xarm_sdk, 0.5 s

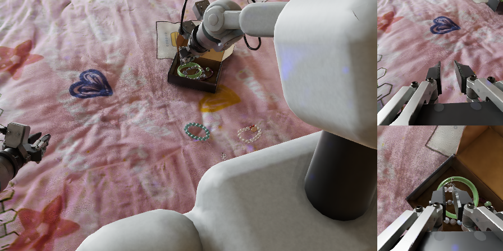R 682 -41 50, 39 19 -90, 22 -97 -11, 15. L 498 387 134, 68 -39 -62, -51 -86 0, 19. Camera -133 220 1021, 51 -17 -84, -33 -94 -1
right.set_servo_cartesian([681.6, -40.9, 50.2, -173.0, -24.8, 9.7])
right.set_gripper_position(124)
left.set_servo_cartesian([498.3, 387.4, 133.9, -179.5, -51.8, -30.7])
left.set_gripper_position(164)

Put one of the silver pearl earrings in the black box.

right.set_servo_cartesian([683.6, -43.4, 36.1, -173.4, -25.0, 9.7])
right.set_gripper_position(0)
left.set_servo_cartesian([498.4, 387.2, 134.0, -179.5, -51.8, -30.7])
left.set_gripper_position(178)
